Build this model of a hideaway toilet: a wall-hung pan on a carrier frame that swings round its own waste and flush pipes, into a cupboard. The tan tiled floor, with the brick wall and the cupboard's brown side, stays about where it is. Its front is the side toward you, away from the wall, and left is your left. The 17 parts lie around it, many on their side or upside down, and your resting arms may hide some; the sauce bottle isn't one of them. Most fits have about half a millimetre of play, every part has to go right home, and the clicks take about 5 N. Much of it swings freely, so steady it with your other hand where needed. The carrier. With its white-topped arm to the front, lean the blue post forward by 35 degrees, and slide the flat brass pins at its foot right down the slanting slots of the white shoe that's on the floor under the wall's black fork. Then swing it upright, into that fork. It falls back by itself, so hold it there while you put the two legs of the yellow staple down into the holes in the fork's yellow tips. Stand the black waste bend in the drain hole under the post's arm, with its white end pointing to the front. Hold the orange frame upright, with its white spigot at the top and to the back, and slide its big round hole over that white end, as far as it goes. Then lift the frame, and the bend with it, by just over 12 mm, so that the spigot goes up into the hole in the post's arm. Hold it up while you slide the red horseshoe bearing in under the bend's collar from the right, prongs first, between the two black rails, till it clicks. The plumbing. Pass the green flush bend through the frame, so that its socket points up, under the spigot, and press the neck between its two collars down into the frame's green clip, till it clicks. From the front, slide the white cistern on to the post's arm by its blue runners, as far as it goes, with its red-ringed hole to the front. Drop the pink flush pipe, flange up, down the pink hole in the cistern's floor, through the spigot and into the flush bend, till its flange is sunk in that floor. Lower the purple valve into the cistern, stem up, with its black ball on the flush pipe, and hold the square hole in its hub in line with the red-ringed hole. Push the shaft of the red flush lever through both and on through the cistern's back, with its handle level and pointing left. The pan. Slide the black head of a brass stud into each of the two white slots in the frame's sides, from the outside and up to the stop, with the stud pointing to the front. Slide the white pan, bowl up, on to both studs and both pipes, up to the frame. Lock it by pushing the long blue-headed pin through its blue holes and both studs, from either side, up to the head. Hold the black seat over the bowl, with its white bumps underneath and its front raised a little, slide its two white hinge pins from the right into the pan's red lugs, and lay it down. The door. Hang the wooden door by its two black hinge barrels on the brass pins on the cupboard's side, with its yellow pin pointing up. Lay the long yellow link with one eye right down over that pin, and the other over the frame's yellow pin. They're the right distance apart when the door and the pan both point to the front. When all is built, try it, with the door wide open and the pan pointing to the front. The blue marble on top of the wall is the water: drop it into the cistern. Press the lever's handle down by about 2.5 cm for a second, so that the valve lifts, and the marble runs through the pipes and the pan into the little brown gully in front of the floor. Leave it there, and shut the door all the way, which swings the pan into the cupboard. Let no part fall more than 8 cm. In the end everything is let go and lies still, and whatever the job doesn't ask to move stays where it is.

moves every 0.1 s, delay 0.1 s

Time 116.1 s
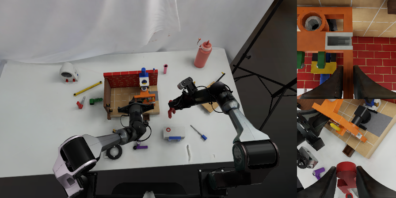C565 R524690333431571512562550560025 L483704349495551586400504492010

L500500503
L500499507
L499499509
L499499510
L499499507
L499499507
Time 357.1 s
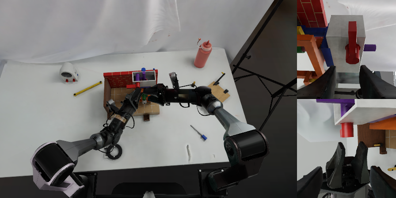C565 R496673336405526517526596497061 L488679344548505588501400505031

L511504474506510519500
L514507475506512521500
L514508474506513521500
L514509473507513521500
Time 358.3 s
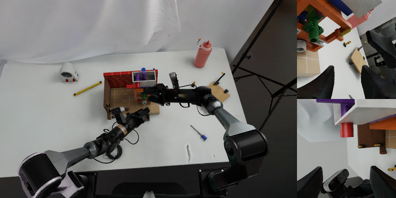C565 R496673336405526517526596497061 L495692327563533570561423481033

L503510474509515519500
L502510474509516519500
L502510475510516518500
L502510477510516518500
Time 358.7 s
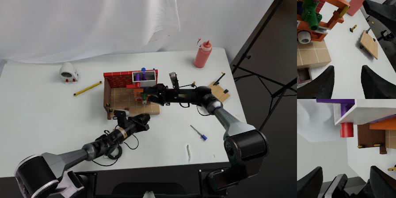C565 R496673336405526517526596497061 L495696321565543563572440467033

L502509478510516517500
L502509479510517517500
L501509480511517517500
L501508481511517517500
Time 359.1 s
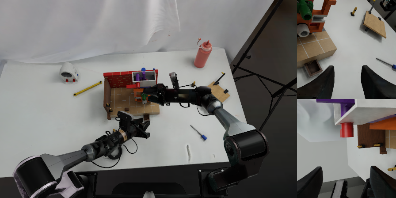C565 R496673336405526517526596497061 L494701317564552557577459451033

L500507482511517516500
L500507482511517516500
L501502485508513510500
L501501487508512509500
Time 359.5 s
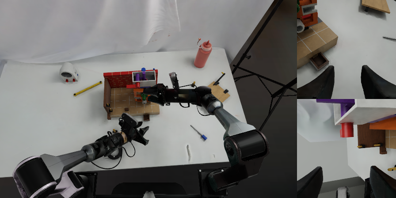C565 R496673336405526517526596497061 L493706313562560551574479436033

L501500488507512508500
L501500487508512508500
L501500488508512508500
L501500489508512508500
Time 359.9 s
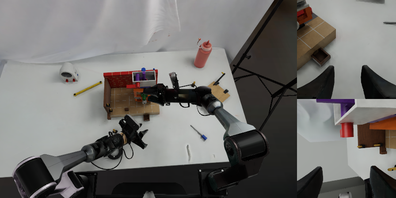C565 R496673336405526517526596497061 L492708311560564548568491427033

L500500489507511508500
L501499489506510506500
L503496491504508502500
L505493492503505499500
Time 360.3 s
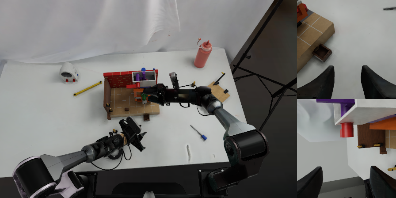C565 R496673336405526517526596497061 L491711310557568546562501421033

L505492494502503498500
L504492495502502497500
L504492494502502497500
L505492495502502497500
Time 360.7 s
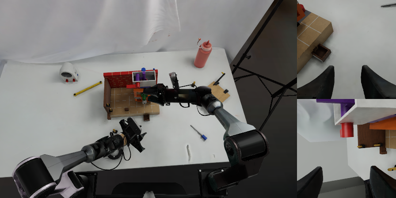C565 R496673336405526517526596497061 L491710309557568545560503420033

L504494495501502498500
L502497496
L501499497
hold
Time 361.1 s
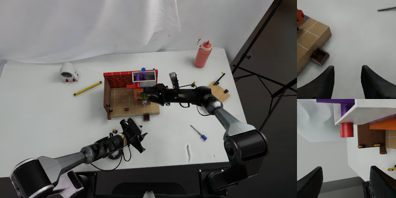C565 R496673336405526517526596497061 L492709309559567545559503419033

hold
hold
L497504498503505505500
L495508495506510511500
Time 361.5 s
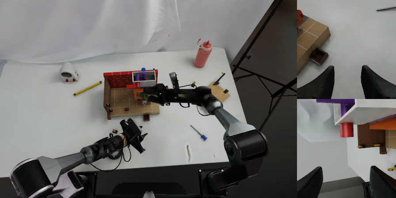C565 R496673336405526517526596497061 L492709308559567545558503419033

L492511494508513515500
L489513494509515518500
L488513494509515518500
L487512494509516519500
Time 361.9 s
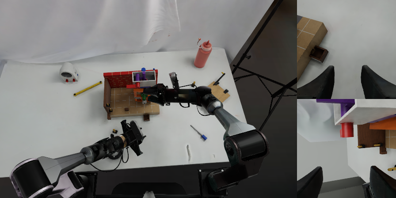C565 R496673336405526517526596497061 L490711306556571542545516412033

L487511495509516519500
L486511496509516519500
L486510497509517518500
L487509498508517518500
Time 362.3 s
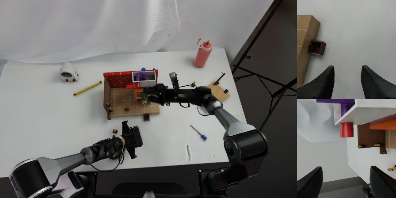C565 R496673336405526517526596497061 L486715304549578539524531408033

L486508498508517518500
L485508499508517518500
L486506500507516517500
L486505500507515517500
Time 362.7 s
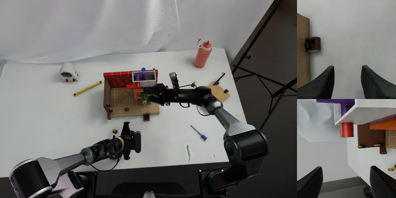C565 R496673336405526517526596497061 L482718303541583538498542409033

L485504501507515517500
L485504502507516517500
L485503503508517518500
L485502504508517518500
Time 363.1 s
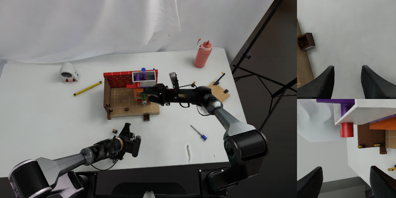C565 R496673336405526517526596497061 L477720302533587537475545414033

L484501504507517518500
L484501505507517518500
L484500505507517518500
L483500505507516518500
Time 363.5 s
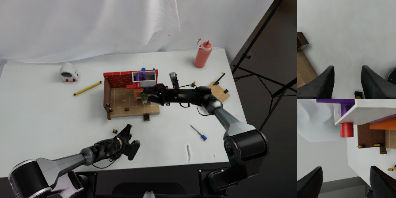C565 R496673336405526517526596497061 L472720303523590537451544425033

L483499506507517518500
L482498507506517518500
L482497507506517519500
L482497508506516519500
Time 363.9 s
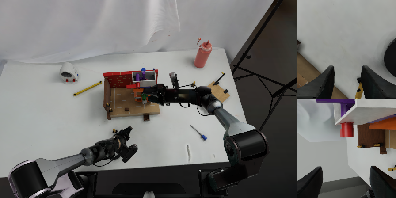C565 R496673336405526517526596497061 L467721303515591539430538439033

L481496508506515519500
L481495508506516520500
L481494509506516520500
L482493510506516520500
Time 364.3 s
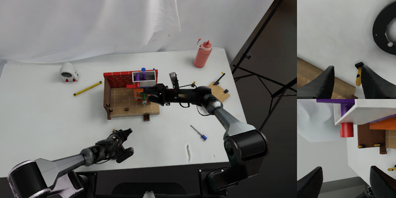C565 R496673336405526517526596497061 L462720305505590542415526455033

L482492510505516520500
L484492509504514518500
L487493508503511515500
L490497508503507511500
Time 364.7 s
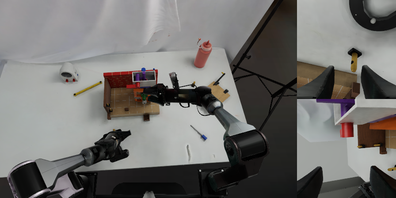C565 R496673336405526517526596497061 L457718307495588546404509472033

L491500508502505508500
L492502508502503507500
L491505508501503508500
L490507508500502508500
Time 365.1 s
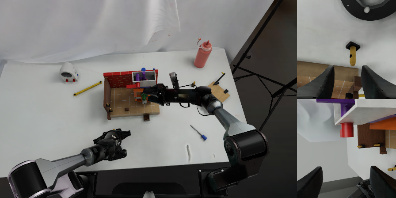C565 R496673336405526517526596497061 L456718309494587549402505479033

L490506506500501506500
L493504504500500505500
L494503503500500504500
L494503502499500504500
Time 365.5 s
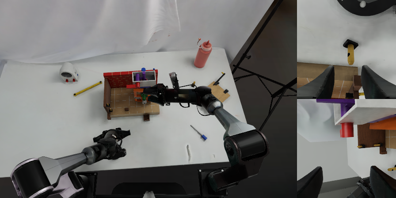C565 R496673336405526517526596497061 L456719310492586550402503480033

L493503502499499503500
L494503501499499503500
L495502501
L496501501
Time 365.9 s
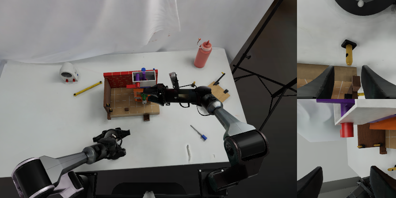C565 R496673336405526517526596497061 L455719311491587549402501480033

L497500501
hold
hold
hold
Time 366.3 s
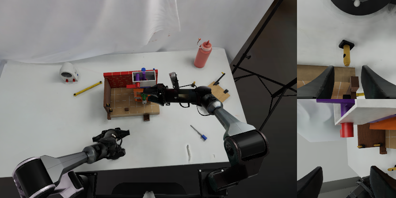C565 R496673336405526517526596497061 L454720311490587549402500480033

hold
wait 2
L500508504
L500514507
L501517509
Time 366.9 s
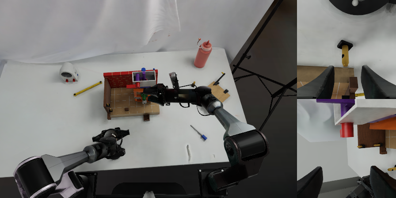C565 R496673336405526517526596497061 L453721311488587549402498479033

L503513506
L502511504
L500510503
L500511503
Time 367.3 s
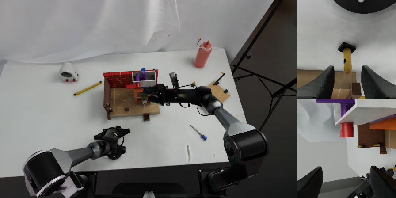C565 R496673336405526517526596497061 L454725314488586549402499479033

L500508501
L500508500
L499509500
L499510501
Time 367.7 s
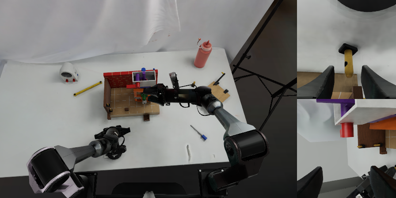C565 R496673336405526517526596497061 L454727316489586549402499479033

L499509501
L499507499
L500505498
L500503497499501499466
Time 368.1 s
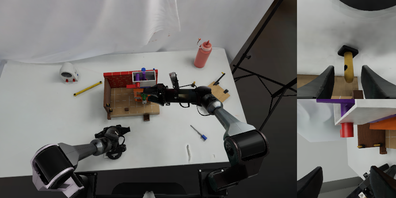C565 R496673336405526517526596497061 L453729317489586550402499479033

L500503496499501499466
L500503496499501499481
L500503496499501499490
L500503496499501499490
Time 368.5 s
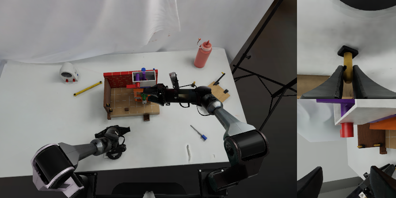C565 R496673336405526517526596497061 L453729317489586550402499479010

L499502496499500499490
L499502497
L499502497
L499502498
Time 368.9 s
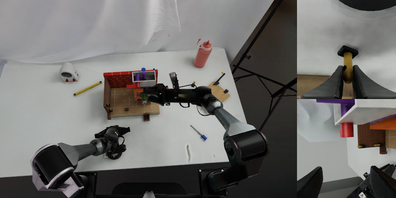C565 R496673336405526517526596497061 L453729317490586550402500480010

L500501498
hold
L500493500
L499484500
L499478500
L500472504
L500477507503500501490
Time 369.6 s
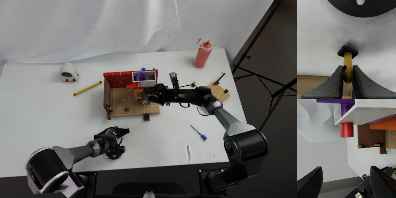C565 R496673336405526517526596497061 L453727314491588547402500480010

L501483508503500501490
L501488508503499501490
L501489509503499501490
L502489509503499500490
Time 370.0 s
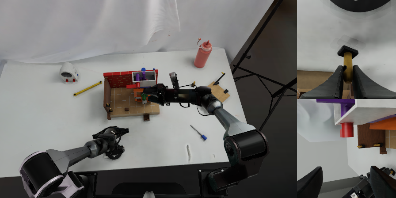C565 R496673336405526517526596497061 L453724314491588547402500481010

L502489509504499500490
L501491507
L501495504
L501497502
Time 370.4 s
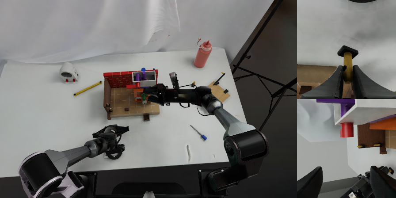C565 R496673336405526517526596497061 L453722316490587548402500480010

L501498501
hold
hold
hold
